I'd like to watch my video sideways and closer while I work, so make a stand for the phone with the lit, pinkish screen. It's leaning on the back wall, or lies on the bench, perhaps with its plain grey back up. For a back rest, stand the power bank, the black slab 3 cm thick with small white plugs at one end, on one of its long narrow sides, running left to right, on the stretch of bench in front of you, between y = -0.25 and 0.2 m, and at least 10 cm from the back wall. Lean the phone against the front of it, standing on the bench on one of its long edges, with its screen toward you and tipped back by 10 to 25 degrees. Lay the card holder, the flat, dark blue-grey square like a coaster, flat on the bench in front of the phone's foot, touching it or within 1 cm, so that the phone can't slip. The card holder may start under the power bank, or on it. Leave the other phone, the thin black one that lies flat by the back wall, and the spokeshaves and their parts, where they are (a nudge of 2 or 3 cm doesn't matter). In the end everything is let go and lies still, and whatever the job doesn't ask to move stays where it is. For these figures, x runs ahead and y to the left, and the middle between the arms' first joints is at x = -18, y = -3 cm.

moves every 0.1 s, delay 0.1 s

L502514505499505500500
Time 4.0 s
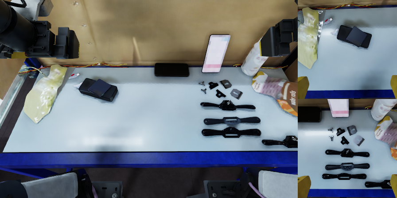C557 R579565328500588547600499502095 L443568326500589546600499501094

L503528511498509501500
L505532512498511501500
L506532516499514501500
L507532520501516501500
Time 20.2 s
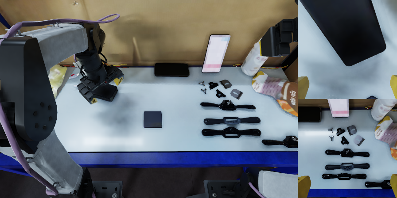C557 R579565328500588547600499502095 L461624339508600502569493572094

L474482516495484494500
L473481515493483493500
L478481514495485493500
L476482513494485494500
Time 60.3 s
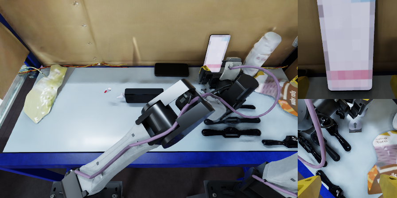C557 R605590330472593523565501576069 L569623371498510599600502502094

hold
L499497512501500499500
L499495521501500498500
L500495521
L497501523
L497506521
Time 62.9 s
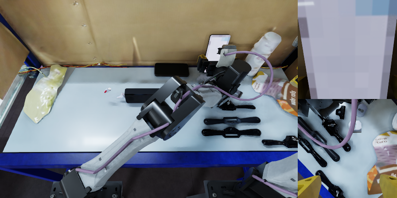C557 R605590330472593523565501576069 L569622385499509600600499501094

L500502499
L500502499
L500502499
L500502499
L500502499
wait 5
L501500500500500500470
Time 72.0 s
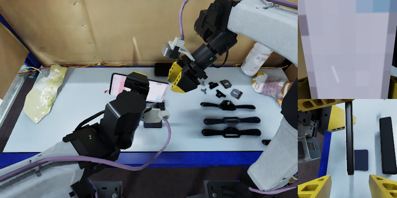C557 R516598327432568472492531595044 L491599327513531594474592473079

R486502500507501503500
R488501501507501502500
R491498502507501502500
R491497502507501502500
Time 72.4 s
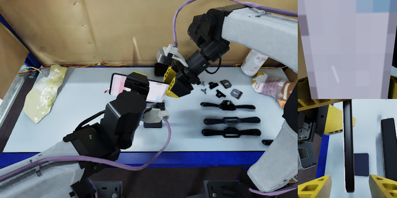C557 R512601325431568473493530595044 L491599327512532594474592472079

R492497501506501502500
R493498501506501502500
R495495502506501502500
R496494502506501502500
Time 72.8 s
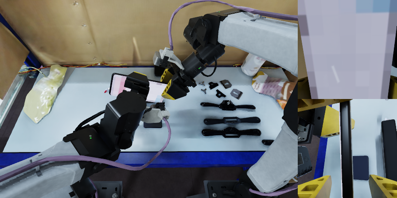C557 R510604325431568474493530595044 L491599327512532594473592472079

R496493502506500502500
R497493501506500502460
R498493501505500502460
R499492501505500502477
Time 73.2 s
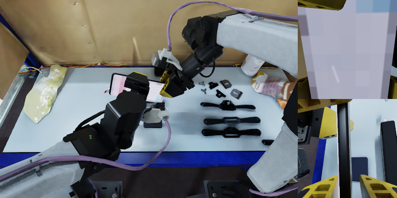C557 R509604325431568475493528596016 L490599327512532594474592472079

R500492500503502501492 L501498499
R501492500502502501492 L501498499
R501492500502502501492 L501498499
R501492500
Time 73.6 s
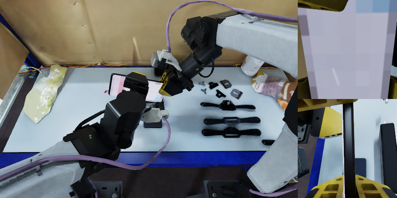C557 R509604325431568476492526596008 L490600327512532594474592472079

R500493500
R499494500
R499496500
R498497500 L499503500
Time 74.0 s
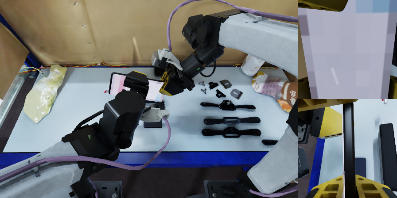C557 R509603325431569477493525597008 L490598327513531594474593473079

R498498500 L499503500
R498498500 L499503500
R499498501 L499503500
R499498501 L499503500
R499498500 L499503500
R498498500 L499503500
R498498500 L500503500
R499498500 L500503500
R499498500 L500503500
R499498500 L499503500499500500517
R498498500 L500503500499500500517
R499498500 L500503499499500500513
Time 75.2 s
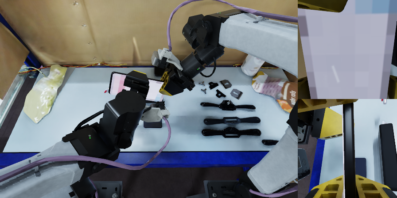C557 R509602325430568477494526596008 L490599328512531594474593473087

hold
R501501501503498499493
R501501501503498499493
R501501501503499499493 L497496485
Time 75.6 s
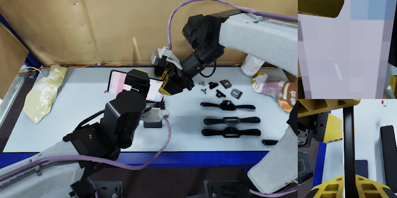C557 R508602325429567477494528596008 L491599328512531594474593473094

R502501502503499499493 L495492471
R502502502 L492487461
R502502501 L486489459498497502500
R502502501 L485497473496495504500
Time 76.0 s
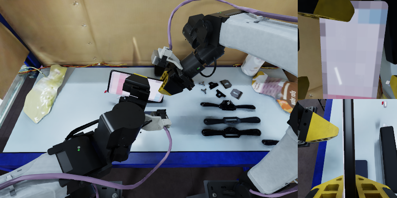C557 R508601325429567477493526596008 L492594318517529594477594476094

R509508500501500495493 L475494482494490504500
R517515499501500490493 L466492487491487504500
R523519497501500487493 L462486492489486503500
R528523496500501485493 L461485498488485502500
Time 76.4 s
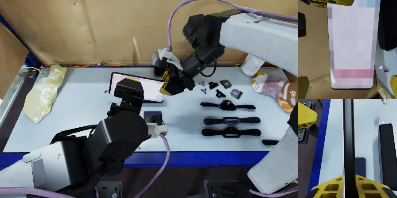C557 R510603325432570478493524597008 L487590312511534593478593469094

R530526495499501484493 L460490502487485503500
R530527495499501484493 L462495503485487503500
R522521496499500487493 L476502499488493503500
R518522499499500489493 L481500499488495502500
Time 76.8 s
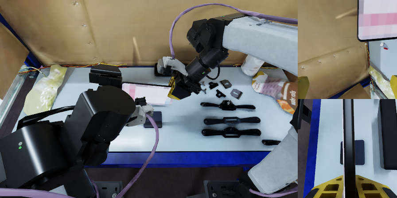C557 R517609325441578479497523597008 L474582314495542591487590458094

R514523501499500491493 L484500499489496502500
R513526502498501491493 L482496501489495501500
R511523502498501493493 L489498499492497500500
R507523504497501494493 L496503497494500501500
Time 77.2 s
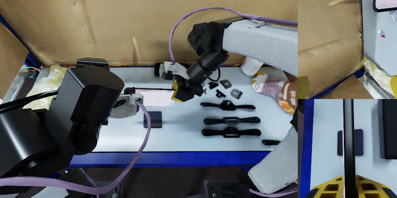C557 R520612325447582480497522598008 L468580315489549586490586450094

R504524505496501496493 L500506497496502501500
R503525505496501496493 L500505498497502501500
R503525505496501496493 L501503498
R503523504496501497493 L500503499
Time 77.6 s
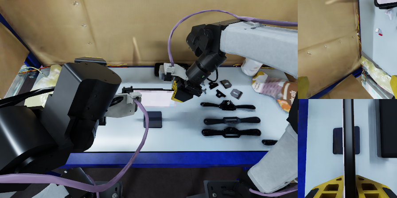C557 R520615327448583481498521598008 L468580314489551585490585448094

R502523503496501497493 L500502499
R502523503495501497493
R502521501495501497493
R503519500495501497493
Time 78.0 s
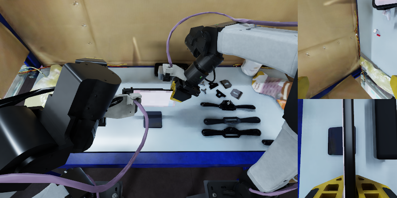C557 R519618328448584481498520598008 L468581314489553584490584446094

R503516499496501497493
R503514498496501497493
R504514497495501497493
R504515497495501497493
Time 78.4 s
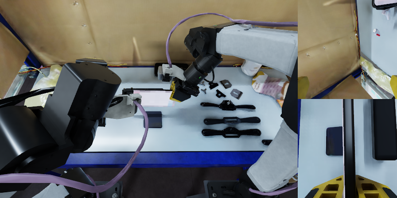C557 R519618329448584482498520598008 L468581314489553584489584446094

R504513497495501497493
R503509498497501497493
R502504499
hold
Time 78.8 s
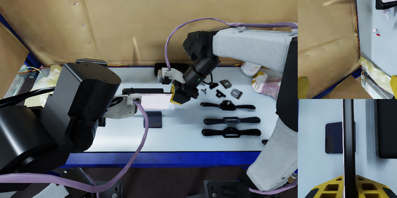C557 R520622328451584479498524597008 L468581314489553584489584446094

hold
hold
hold
hold
